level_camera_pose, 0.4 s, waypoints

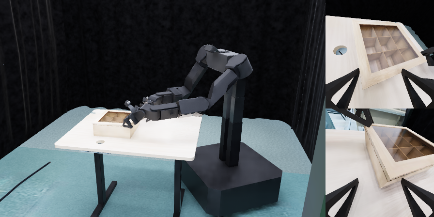R -148 731 1820, -50 48 -72, -86 -16 49, 100. L -201 676 1639, -62 58 53, 48 -24 84, 100. Camera 776, 0 34 94, 100 0 0
R463683705450548428414484549100 L450669660438558553548476584100

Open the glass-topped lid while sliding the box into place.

R463681703451546426414485548099 L449666665439557555552477582099
